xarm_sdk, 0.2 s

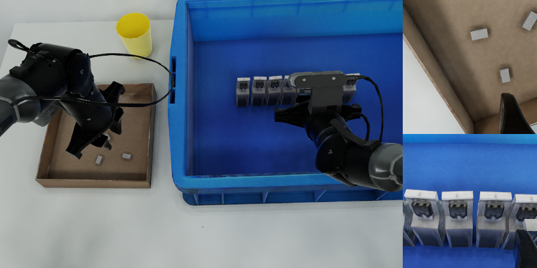R 374 -153 90, 84 2 -55, 3 -100 1, 15. L 288 218 92, 3 -3 -100, 90 -43 3, 27. Camera -19 -1 715, 45 7 -89, 3 -100 -6
right.set_servo_cartesian([373.9, -153.2, 89.8, 178.7, -56.7, 3.0])
right.set_gripper_position(129)
left.set_servo_cartesian([287.7, 217.8, 92.2, 178.1, 0.7, 64.3])
left.set_gripper_position(231)

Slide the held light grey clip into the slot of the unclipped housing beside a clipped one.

right.set_servo_cartesian([378.7, -153.4, 88.5, 179.5, -57.0, 2.1])
right.set_gripper_position(100)
left.set_servo_cartesian([278.7, 240.2, 75.8, 180.2, 0.5, 70.8])
left.set_gripper_position(234)
